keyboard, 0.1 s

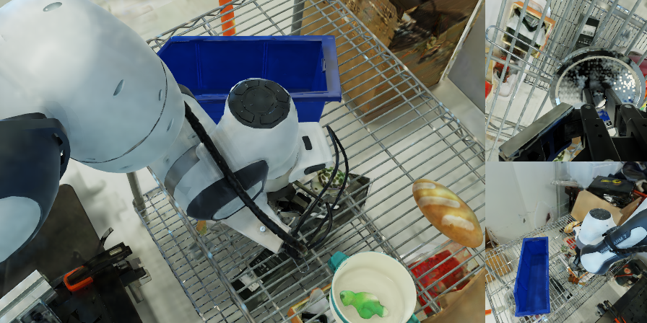R 46 886 439, 7 99 12, -86 0 51, 18. Camera 931, 0 86 51, 100 0 0

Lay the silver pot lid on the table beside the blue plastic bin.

> d2 r11 w18 q5 x18
